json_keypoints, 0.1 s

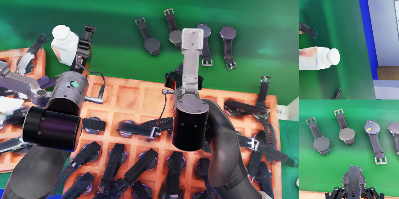R 498 -52 70, 73 1 -68, 1 -100 0, 19. L 500 167 176, 89 2 -46, 45 -17 88, 65. Camera 155 7 769, 36 2 -93, 8 -100 0
{"right": {"points": [410.0, -52.8, 151.5, 497.7, -32.5, 69.7, 498.1, -71.3, 69.8]}, "left": {"points": [393.7, 164.8, 231.2, 519.6, 159.6, 213.4, 481.3, 174.0, 139.4]}}

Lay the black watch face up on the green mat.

{"right": {"points": [413.5, -56.2, 178.6, 501.8, -39.4, 98.4, 501.6, -59.3, 96.6]}, "left": {"points": [392.6, 165.1, 233.2, 518.0, 151.6, 217.6, 482.1, 165.6, 143.0]}}
